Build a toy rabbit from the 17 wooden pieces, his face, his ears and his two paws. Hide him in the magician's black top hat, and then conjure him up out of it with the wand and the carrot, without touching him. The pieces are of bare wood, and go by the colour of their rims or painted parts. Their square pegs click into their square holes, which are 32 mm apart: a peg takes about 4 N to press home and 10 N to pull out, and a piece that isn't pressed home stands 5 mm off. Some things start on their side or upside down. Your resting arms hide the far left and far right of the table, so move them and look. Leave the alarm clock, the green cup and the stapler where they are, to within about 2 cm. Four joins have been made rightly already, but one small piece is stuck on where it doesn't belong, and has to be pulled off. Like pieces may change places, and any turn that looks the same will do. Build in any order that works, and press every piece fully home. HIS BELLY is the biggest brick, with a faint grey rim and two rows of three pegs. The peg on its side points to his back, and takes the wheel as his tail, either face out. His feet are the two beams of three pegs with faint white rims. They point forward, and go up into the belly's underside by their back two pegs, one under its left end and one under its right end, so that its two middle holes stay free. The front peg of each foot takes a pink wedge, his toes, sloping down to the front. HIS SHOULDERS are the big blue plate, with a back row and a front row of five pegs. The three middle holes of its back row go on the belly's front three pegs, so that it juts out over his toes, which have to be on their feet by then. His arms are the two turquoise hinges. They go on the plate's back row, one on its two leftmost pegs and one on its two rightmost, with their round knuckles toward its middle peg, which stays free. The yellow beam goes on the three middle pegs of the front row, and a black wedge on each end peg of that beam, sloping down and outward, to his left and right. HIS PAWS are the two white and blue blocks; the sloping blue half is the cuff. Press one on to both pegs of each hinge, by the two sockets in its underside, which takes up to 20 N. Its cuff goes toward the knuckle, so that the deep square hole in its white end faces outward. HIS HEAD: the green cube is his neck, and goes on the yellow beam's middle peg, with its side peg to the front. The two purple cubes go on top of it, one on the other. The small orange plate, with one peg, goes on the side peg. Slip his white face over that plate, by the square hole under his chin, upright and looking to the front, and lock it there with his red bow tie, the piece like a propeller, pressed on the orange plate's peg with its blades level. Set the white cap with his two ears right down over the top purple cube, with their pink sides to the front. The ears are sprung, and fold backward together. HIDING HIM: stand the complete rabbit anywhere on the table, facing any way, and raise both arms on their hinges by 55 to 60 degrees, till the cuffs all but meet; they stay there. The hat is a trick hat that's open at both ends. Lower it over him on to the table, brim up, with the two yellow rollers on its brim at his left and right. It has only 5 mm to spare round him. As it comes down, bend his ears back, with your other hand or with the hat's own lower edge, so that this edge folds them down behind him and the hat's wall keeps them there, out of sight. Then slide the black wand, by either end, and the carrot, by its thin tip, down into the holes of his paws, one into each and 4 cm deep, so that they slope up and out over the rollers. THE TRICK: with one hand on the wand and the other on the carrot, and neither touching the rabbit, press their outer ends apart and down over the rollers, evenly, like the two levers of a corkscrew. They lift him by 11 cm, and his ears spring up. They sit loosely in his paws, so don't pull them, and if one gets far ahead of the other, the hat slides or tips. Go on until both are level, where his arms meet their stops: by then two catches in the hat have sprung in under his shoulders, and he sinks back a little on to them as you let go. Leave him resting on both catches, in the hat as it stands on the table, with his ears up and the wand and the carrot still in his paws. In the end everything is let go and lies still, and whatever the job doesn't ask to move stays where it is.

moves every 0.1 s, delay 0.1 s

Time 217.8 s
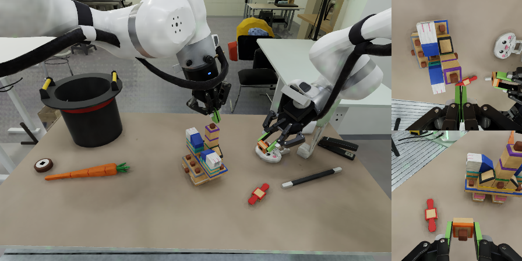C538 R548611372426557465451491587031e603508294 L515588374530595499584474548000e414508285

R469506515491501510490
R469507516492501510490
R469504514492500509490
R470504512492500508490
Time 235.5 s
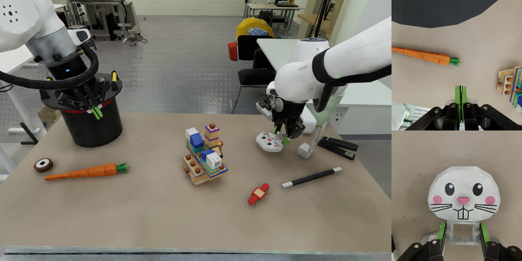C538 R579628401501600500468501595048e598509296 L433586375522597507585477548000e387505255

hold
hold
R493492497497499507490 L511494499501496498500
R486484494493498514490 L522487498501491497500
R484479495492498516490 L532486495501489496500
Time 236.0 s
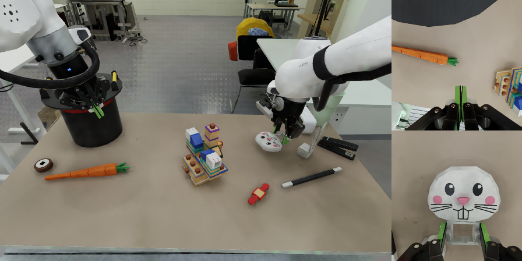C538 R576626399491599495466502594048e599509296 L437584376524597510581475553000e387505255

R486482496492498513490 L534489495501488496500
R488490497494499509490 L527494497501490496500
R488492497495499510490 L528499496501491496500
R486491496495499511490 L530503496501489495500
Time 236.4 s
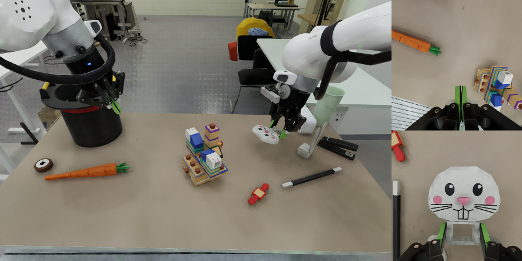C538 R571620398475596486464504593048e600509297 L450580374527595515570470565000e388505253

R486491495495499511490 L532505495501490496500
R486492496495499510490 L531507496501490496500
R484494495494499511490 L531508497500488495500
R486494496494499511490 L531510497501489495500
